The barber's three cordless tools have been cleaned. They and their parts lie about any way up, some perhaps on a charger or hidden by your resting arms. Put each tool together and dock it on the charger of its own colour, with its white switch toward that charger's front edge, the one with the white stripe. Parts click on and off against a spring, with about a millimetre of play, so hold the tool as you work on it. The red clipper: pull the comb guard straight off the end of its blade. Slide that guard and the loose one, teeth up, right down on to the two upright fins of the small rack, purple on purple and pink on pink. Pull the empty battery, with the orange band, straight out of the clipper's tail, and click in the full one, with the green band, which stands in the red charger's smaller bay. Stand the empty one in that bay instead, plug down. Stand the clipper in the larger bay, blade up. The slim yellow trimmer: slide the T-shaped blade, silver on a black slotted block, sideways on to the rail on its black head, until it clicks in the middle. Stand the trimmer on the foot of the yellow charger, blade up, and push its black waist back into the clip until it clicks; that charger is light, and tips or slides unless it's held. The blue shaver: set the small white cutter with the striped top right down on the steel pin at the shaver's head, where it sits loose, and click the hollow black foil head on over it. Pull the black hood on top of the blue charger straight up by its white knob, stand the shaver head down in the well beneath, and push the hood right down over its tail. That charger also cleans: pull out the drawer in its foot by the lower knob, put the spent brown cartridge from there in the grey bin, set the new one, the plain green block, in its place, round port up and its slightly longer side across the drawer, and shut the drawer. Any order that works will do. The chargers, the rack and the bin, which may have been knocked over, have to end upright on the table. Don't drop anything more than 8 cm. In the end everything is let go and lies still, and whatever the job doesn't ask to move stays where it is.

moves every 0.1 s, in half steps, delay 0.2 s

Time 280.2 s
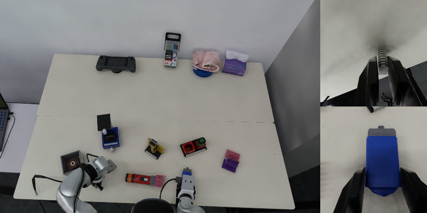C562 R533769303511570570599500485040e548747235 L437771298484596478575498433011e432700281

R483430521558486491490 L520446531511506473490
R479436521564484491490 L548446546516512457490
R475440523566484491490 L573450551516516449491
R475448523566484491490 L595452551517516443491
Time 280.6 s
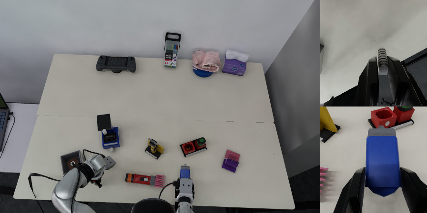C562 R529759306506547588600498494040e553744232 L440762302497598482573490432011e431696279

R475452521566484489490 L605450551517514441490
R477456517564484489490 L615446550519512437491
R477460515564482489490 L622440548519512435491
R475462515566482489490 L626434542517512435491
